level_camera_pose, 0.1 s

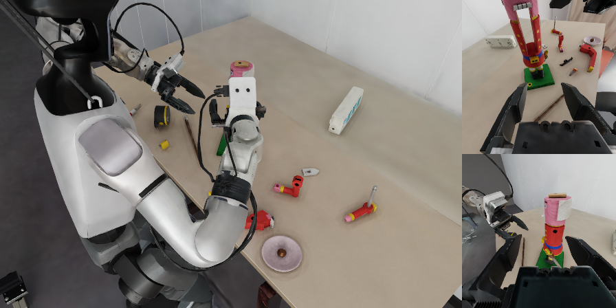R 3 434 627, -16 17 97, 99 5 16, 75. L -87 498 713, 84 47 -27, -37 13 -92, 55. Camera 624, 0 69 73, 100 0 0
R501609407484517597599505516075 L478624428584547473463513408055

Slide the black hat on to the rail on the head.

R500605403466510593594506534076 L472625429575557466448518417056
